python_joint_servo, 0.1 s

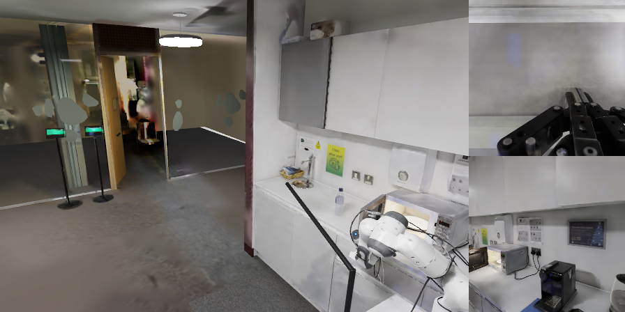R joints -37 -51 118 -135 3 165 89, 501 -233 -78, 1 -66 -75, 100 2 0, 0. Camera -409 1308 1060, 84 -47 -27, -49 -87 0
arm.servo_j([-0.651, -0.883, 2.066, -2.361, 0.057, 2.874, 1.546])
arm.gripper.move(0.000)

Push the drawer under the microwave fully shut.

arm.servo_j([-0.684, -0.897, 2.080, -2.352, 0.050, 2.915, 1.531])
